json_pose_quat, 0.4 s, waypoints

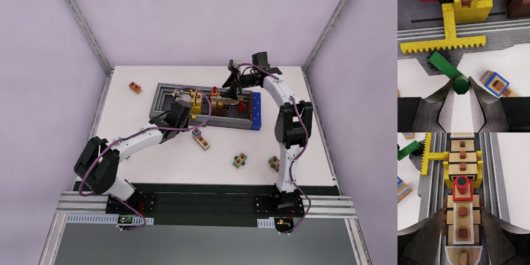R 476 -83 163, 9 93 -35, 100 -9 0, 53. L 337 98 109, 74 -14 -65, -19 -98 0, 18. Camera -168 6 935, 48 2 -88, 2 -100 -2
{"right": {"position": [0.476, -0.083, 0.163], "rotation": [0.382, -0.608, -0.554, -0.422], "gripper": 0.053}, "left": {"position": [0.337, 0.098, 0.109], "rotation": [0.038, 0.905, -0.086, 0.415], "gripper": 0.018}}

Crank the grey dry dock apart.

{"right": {"gripper": 0.054}, "left": {"position": [0.378, 0.081, 0.110], "rotation": [0.031, 0.907, -0.077, 0.412], "gripper": 0.000}}
